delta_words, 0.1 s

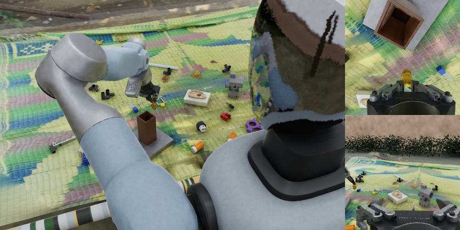R 357 649 827, -54 26 80, 83 0 55, 104. L -73 776 960, 17 89 42, -96 5 28, 15. Camera 883, 0 66 75, 100 0 0

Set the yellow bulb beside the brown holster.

L right 25 up 8 near 29 tipnear 2 cw 5 tipright 1 close 15
